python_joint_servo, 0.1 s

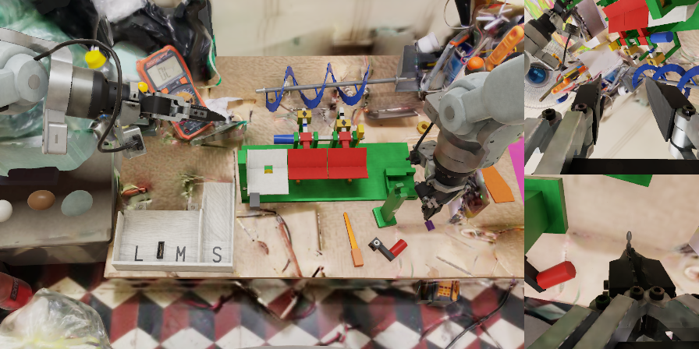R joints 34 72 -132 75 145 -34 6, 414 -259 33, -17 -4 -99, 28 -96 -1, 3. L joints -17 -36 82 -75 79 -26 -45, 504 130 231, 12 -87 -49, 50 48 -72, 35. Camera 103 46 844, 44 1 -90, 1 -100 -1
right.servo_j([0.601, 1.250, -2.305, 1.315, 2.538, -0.588, 0.098])
right.gripper.move(0.003)
left.servo_j([-0.298, -0.628, 1.423, -1.303, 1.371, -0.449, -0.782])
left.gripper.move(0.035)

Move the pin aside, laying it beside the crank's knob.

right.servo_j([0.595, 1.243, -2.309, 1.322, 2.594, -0.572, 0.132])
right.gripper.move(0.000)
left.gripper.move(0.036)
